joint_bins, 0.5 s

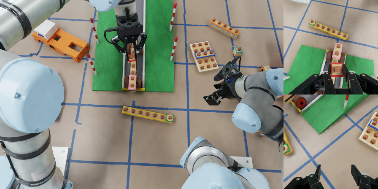R joints 56 -112 148 -130 -66 -83, 361 -321 96, 27 32 -91, 76 -65 0, 71. L joints -109 -116 -80 -96 77 149, 468 12 168, -43 -11 -90, -25 97 0, 31. Camera -4 -44 900, 39 1 -92, 5 -100 1

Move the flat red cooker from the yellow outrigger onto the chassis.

123 136 120 127 121 135 207 126 118 139 124 134 141 0
